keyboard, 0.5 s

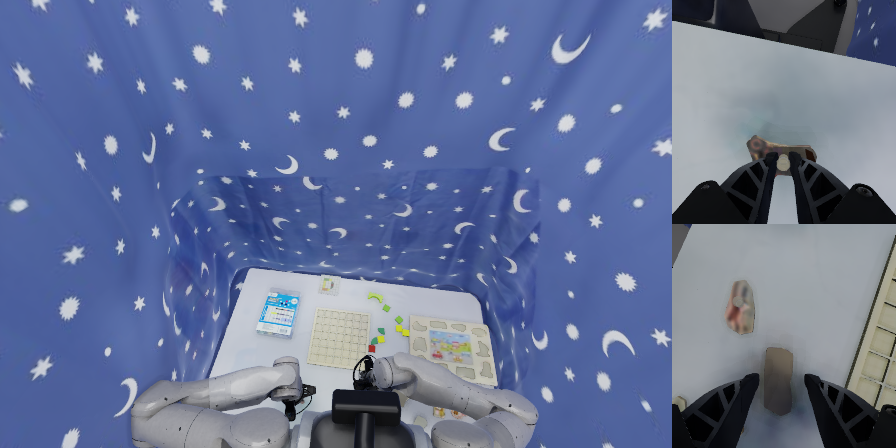R 125 1191 263, -26 97 -1, -24 -6 97, 41. L -112 1191 242, 0 100 1, -100 0 -7, 10. Camera 1242, 2 77 64, 100 -2 0

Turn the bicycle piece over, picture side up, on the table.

R> a2 f27 s1 k1 j2 L> f26 s1 q1 x7
